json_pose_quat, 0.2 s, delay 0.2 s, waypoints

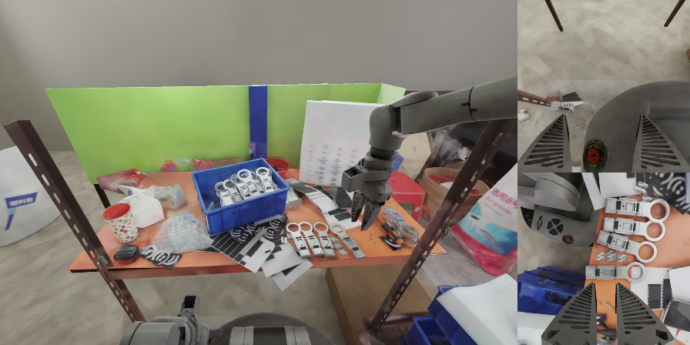R 382 -297 107, -1 0 -100, 96 28 -1, 34. L 215 224 -228, 41 0 -91, 0 -100 0, 119. Base. Camera -121 24 588, 87 1 -50, 0 -100 -1
{"right": {"position": [0.382, -0.297, 0.107], "rotation": [0.003, -0.600, -0.800, 0.002], "gripper": 0.034}, "left": {"position": [0.215, 0.224, -0.228], "rotation": [0.001, -0.977, 0.001, -0.211], "gripper": 0.119}, "base": [0.000, 0.000, 0.000]}

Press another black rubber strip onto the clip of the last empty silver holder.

{"right": {"position": [0.383, -0.297, 0.109], "rotation": [0.002, -0.597, -0.802, 0.000], "gripper": 0.036}, "left": {"position": [0.215, 0.224, -0.229], "rotation": [0.001, -0.978, 0.001, -0.211]}}
